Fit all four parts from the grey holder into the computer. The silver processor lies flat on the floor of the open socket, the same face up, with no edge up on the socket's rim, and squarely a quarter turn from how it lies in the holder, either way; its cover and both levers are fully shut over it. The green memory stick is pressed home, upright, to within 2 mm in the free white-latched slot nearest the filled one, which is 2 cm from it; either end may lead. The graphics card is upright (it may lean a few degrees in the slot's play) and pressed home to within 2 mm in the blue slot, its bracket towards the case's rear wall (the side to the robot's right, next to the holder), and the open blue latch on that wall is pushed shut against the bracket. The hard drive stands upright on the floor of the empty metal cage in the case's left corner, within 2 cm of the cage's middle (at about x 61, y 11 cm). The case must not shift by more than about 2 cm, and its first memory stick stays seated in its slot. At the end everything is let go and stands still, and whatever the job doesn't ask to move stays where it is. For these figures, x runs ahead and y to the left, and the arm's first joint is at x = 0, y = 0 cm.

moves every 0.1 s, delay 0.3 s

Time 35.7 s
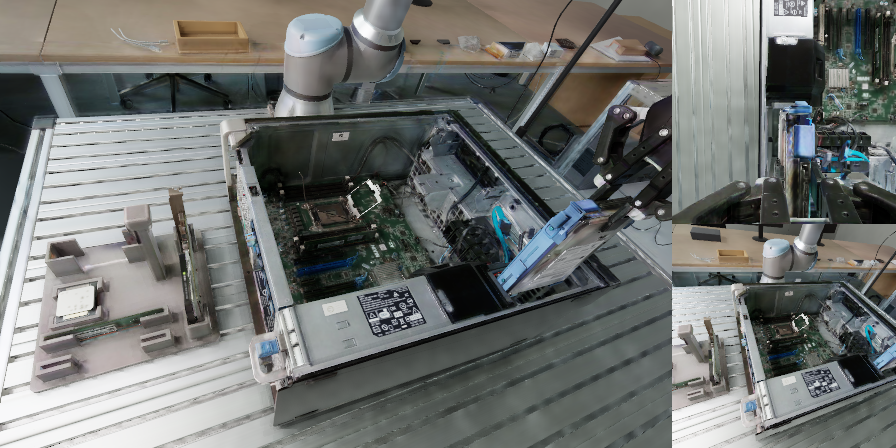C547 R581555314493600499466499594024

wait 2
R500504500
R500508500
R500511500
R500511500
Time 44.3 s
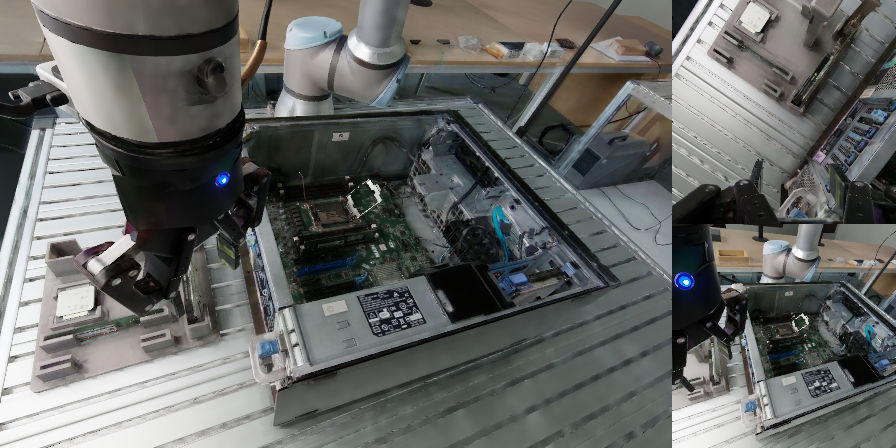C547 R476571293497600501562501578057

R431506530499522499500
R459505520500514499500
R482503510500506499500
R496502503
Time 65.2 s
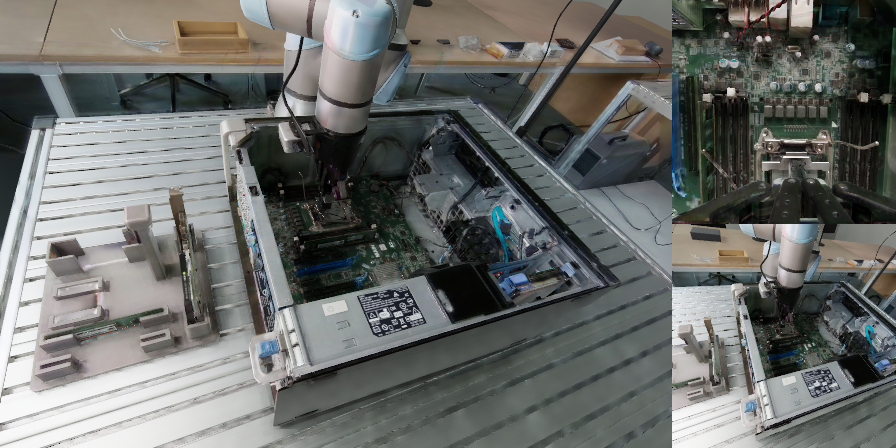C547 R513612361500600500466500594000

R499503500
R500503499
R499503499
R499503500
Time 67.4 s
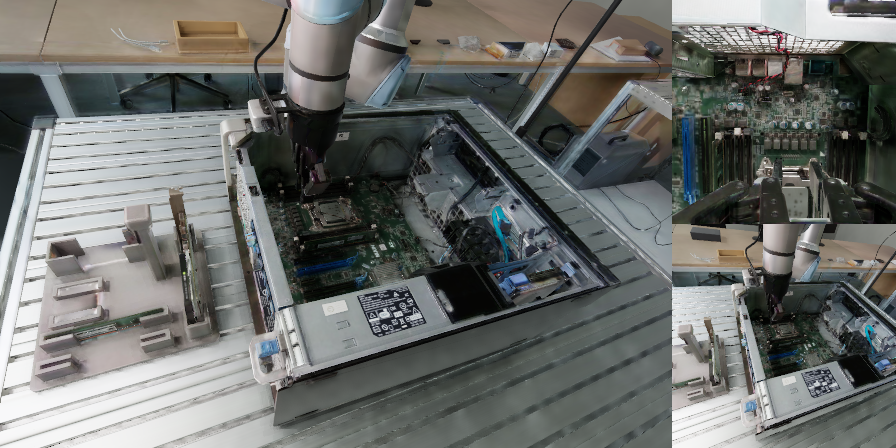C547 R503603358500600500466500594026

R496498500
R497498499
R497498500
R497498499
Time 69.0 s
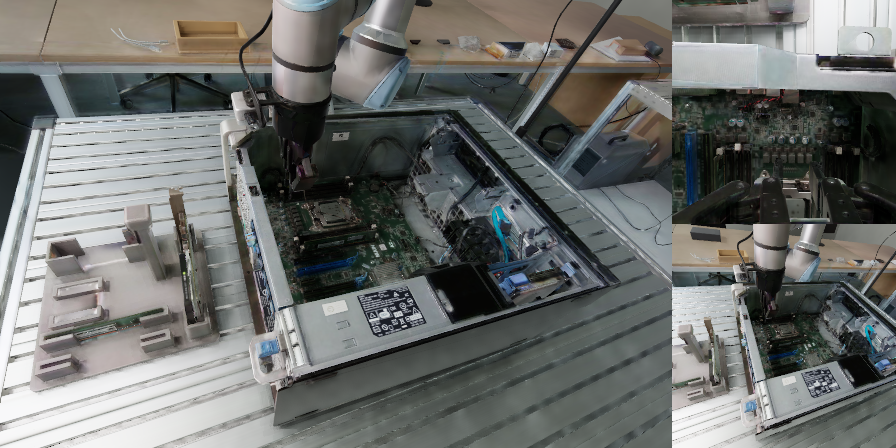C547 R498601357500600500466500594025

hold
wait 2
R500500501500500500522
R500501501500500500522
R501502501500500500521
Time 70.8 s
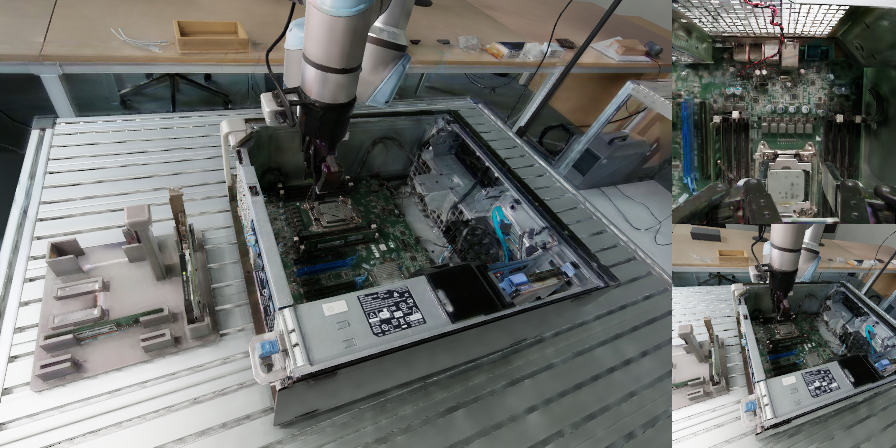C547 R508602361500600500466500594047

R515505505
R515505505
R514507502500500500516
R512508500500500500516
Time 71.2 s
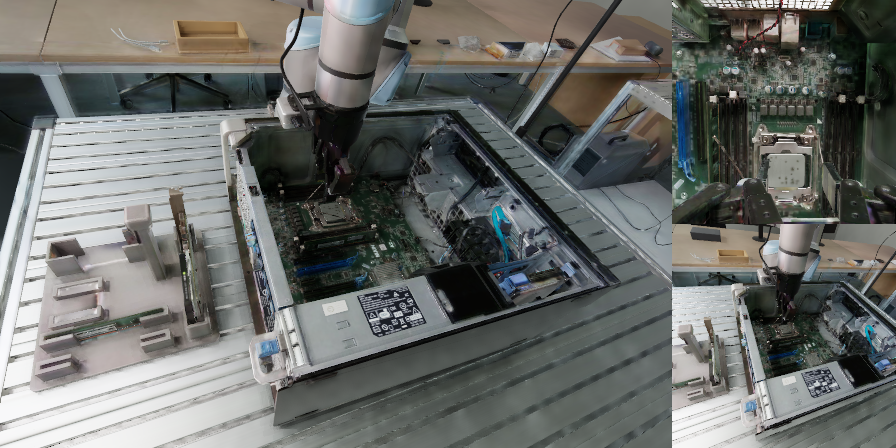C547 R513603363500600500466500594047

R511509499500500500515
R506510499
R503511498
R500511498
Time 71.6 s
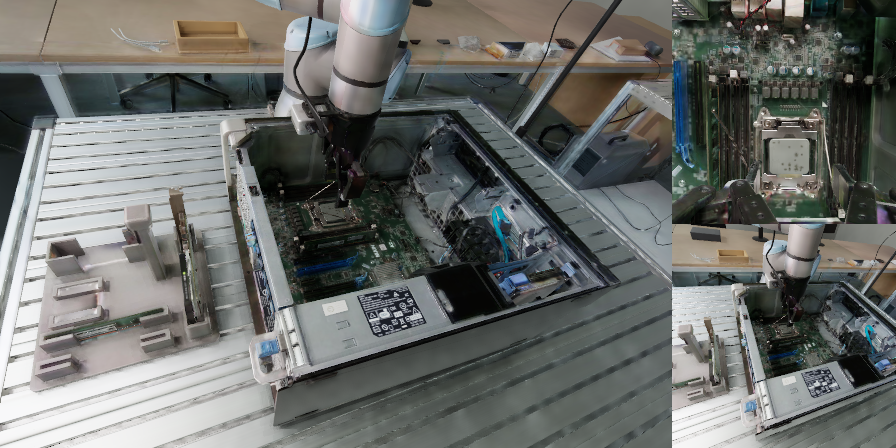C547 R517606363500600500466500594063

R500509499
R500506500
R500505500
R500506499
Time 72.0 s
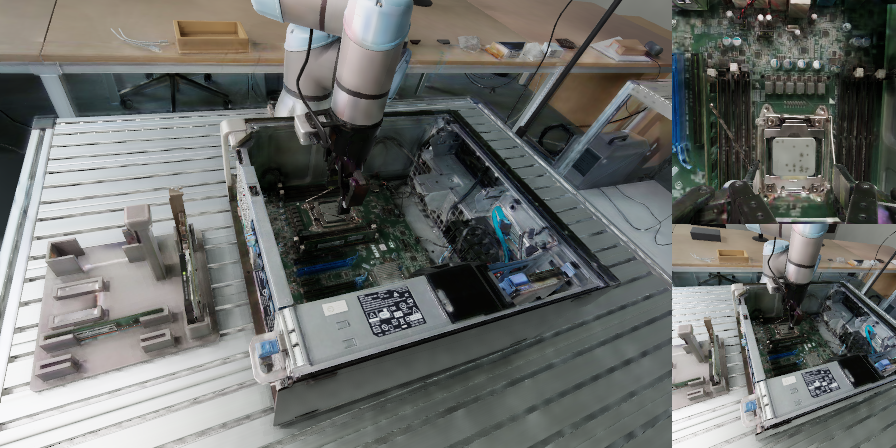C547 R518609363500600500466500594063

R499507499
R499506500
R499505500
R500505500
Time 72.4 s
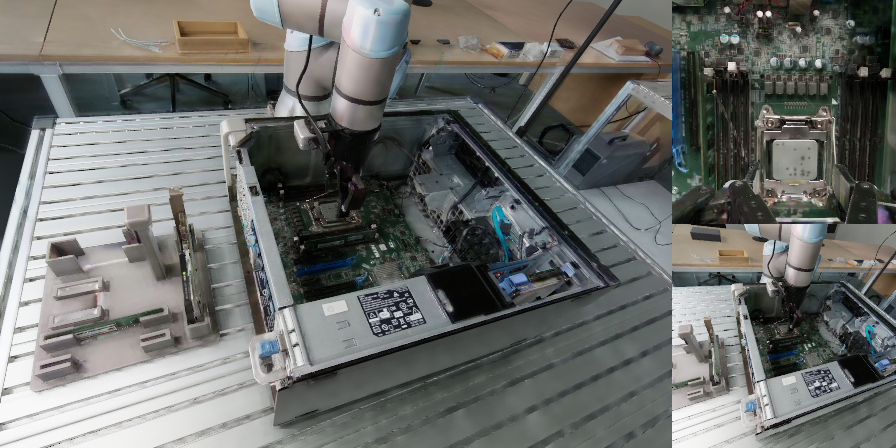C547 R518611363500600500466500594063

R500505499
R500505500
R500504500
R500504500
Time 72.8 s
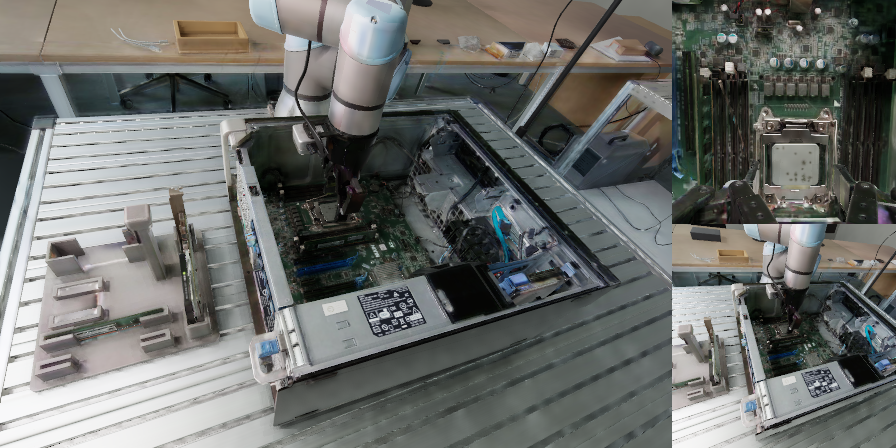C547 R518613363500600500466500594063

R499503500
R499503500
R500503500
R500503500
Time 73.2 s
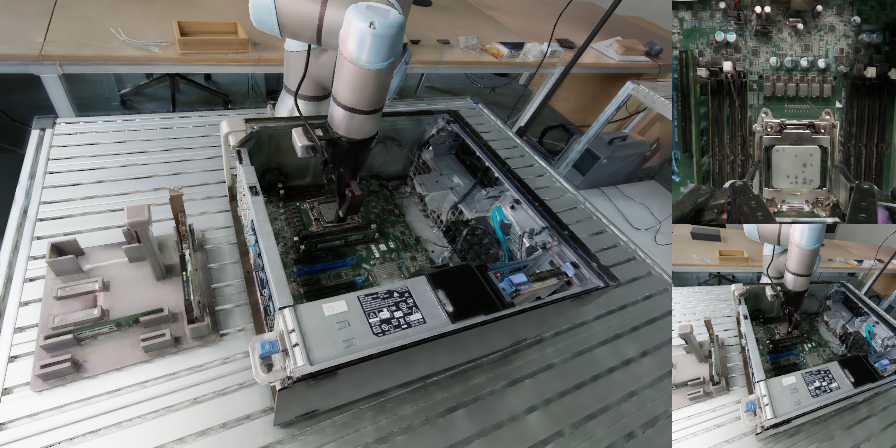C547 R518614363500600500466500594063

R500503500
R500503500
R500504500
R500504500
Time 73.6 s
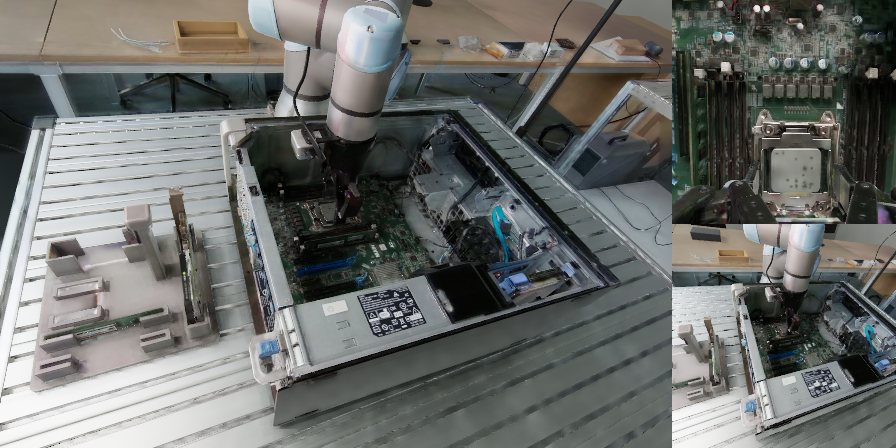C547 R518615363500600500466500594063

R500503500
R500502500
hold
hold
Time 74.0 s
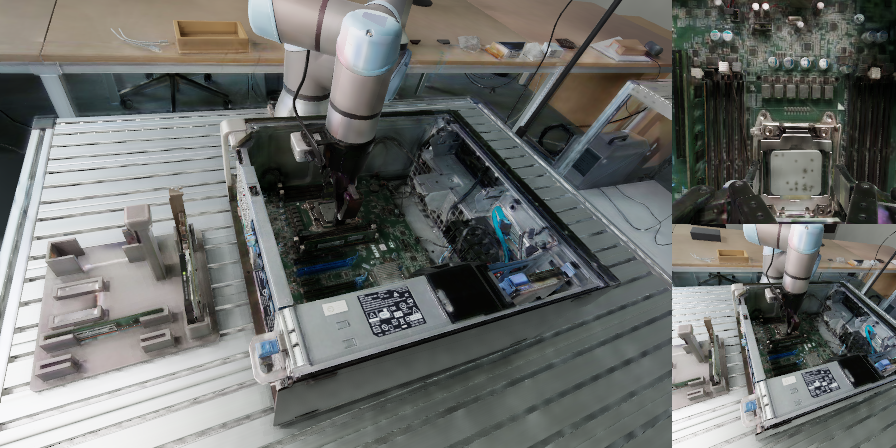C547 R518616363500600500466500594063

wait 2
R500490499
R500479499
R498460496
R496450495
R486445486499500500462
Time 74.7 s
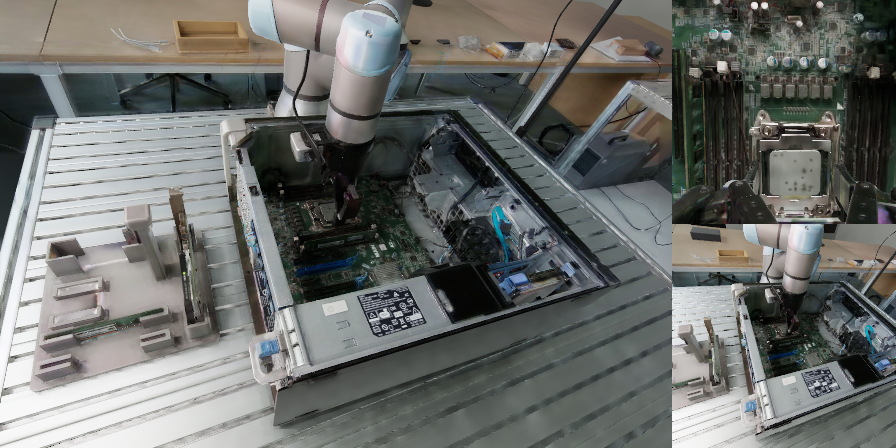C547 R518615363500600501466499594063

R478448480500500500462
R471452474500500500464
R470454473500500500482
R469455473
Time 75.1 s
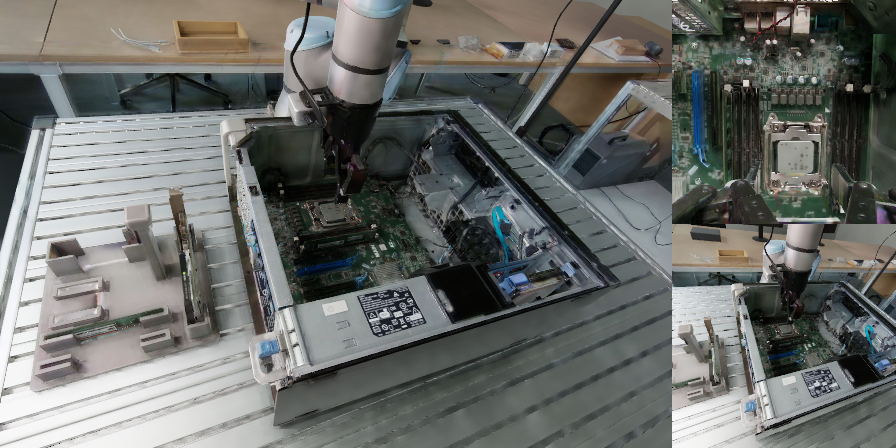C547 R515598360500600500466500594053

R469455472
R472459475
R475464478
R486479488
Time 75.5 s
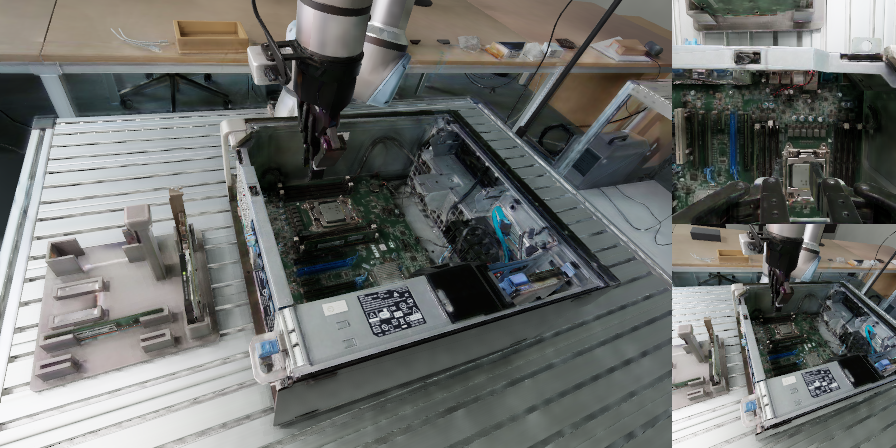C547 R505583351500600500466500594025

R494491495
hold
hold
R494501493
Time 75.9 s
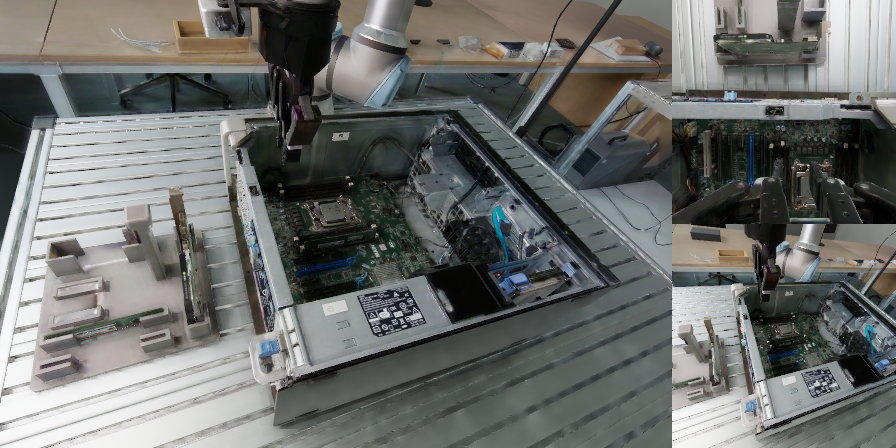C547 R496570343500600500466500594025

R478502475
R454506450500499500500
R431513430500498500500
R415524422
R407534424500498500500
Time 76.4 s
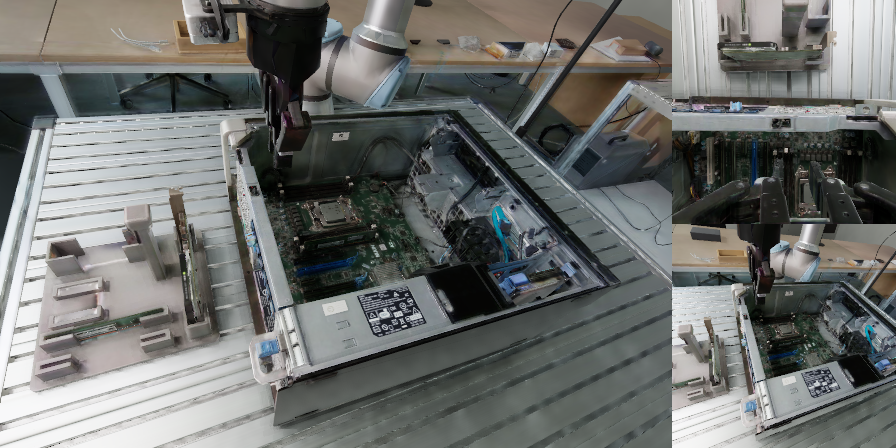C547 R491570337500600500466500594025

R409540435500498500500
R423539451
R449528470500498500500
R477513487
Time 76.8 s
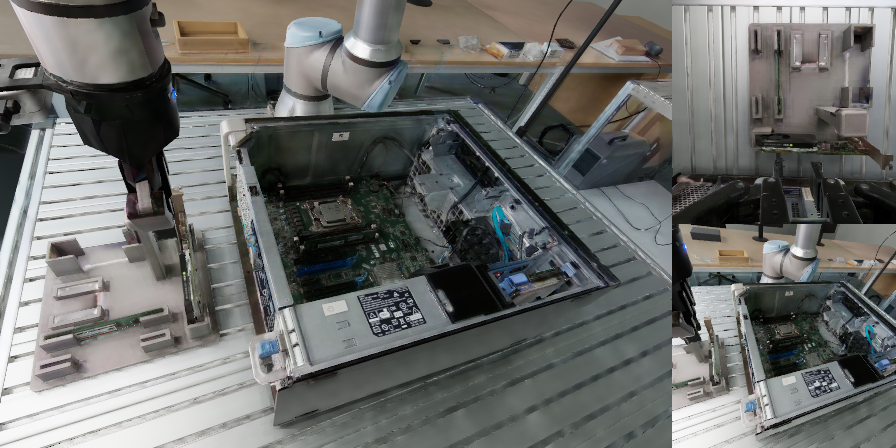C547 R461580310500600501463500593025

R494503496
hold
hold
hold
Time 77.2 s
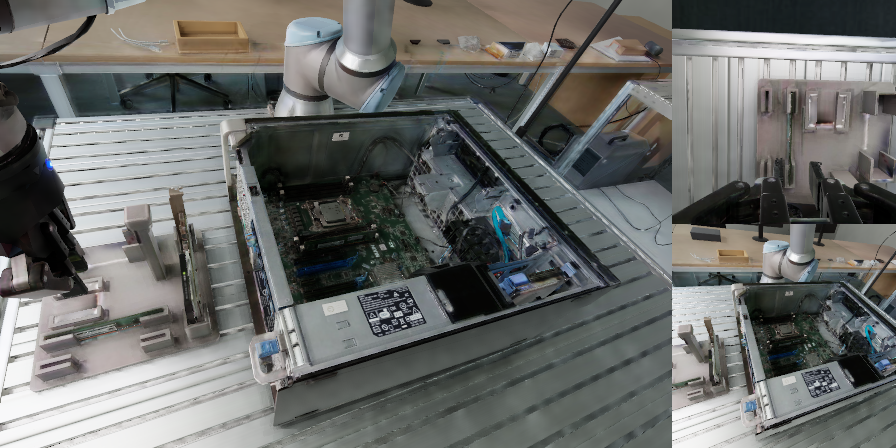C547 R445589300500600501461499592025

R498517498
R497557497
R498591500500501500500
R500585504
R501544504
R501512502
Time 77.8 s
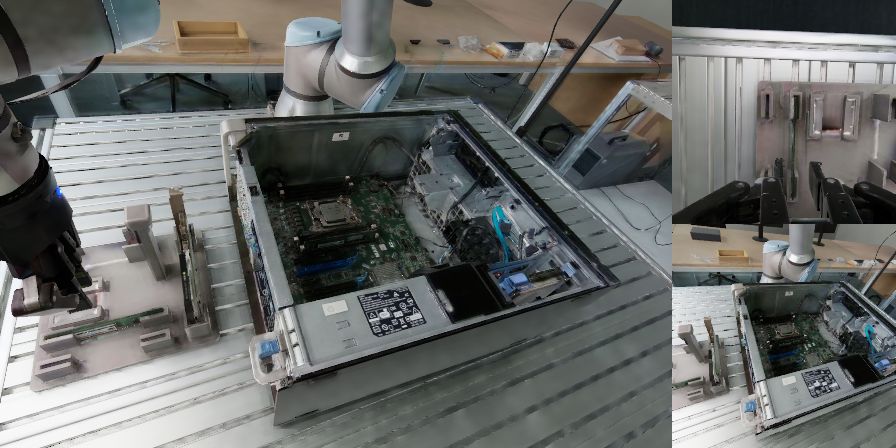C547 R444601299500600500461500592025

hold
hold
hold
R501500500500500500474
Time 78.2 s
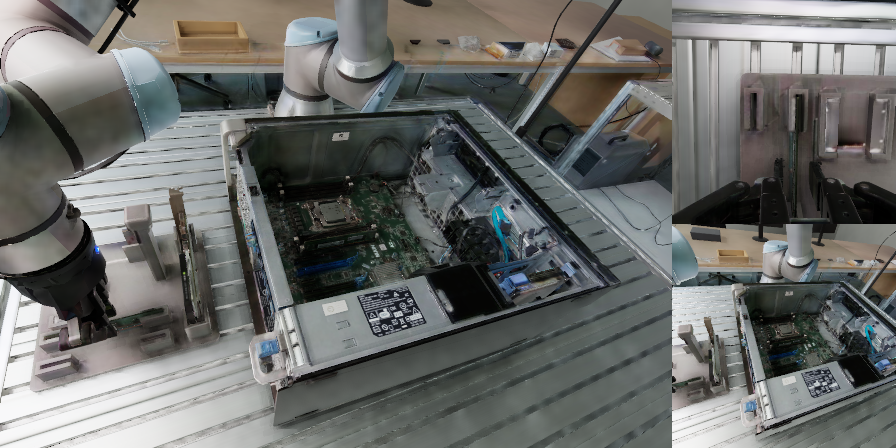C547 R444617299500600500462500592025

R501500500500500500474
R500500500500500500476
R500500500500500500493
hold
hold
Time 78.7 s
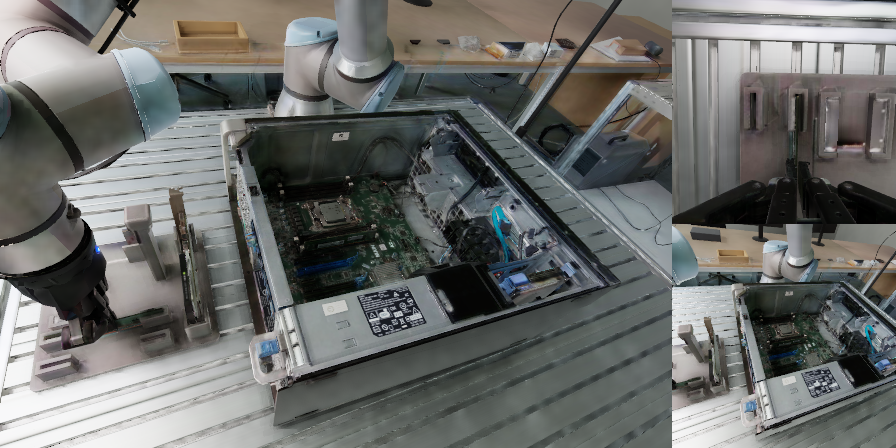C547 R444617300500600500462500593004

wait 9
R500492500
R500485500
R500478499
R499478499
R499471499
